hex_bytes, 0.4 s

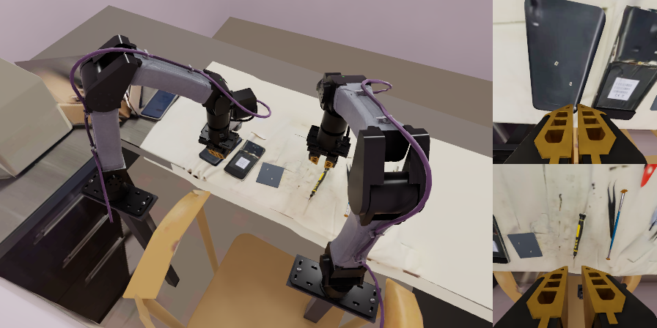R 196 683 492, 0 100 -1, 92 0 -39, 14. L -77 765 579, -3 100 -1, 91 2 -41, 1. Camera 798, 0 82 58, 100 0 0

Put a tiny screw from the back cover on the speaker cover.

800800800800800800DD36CCA727C97DF80A80EFFF
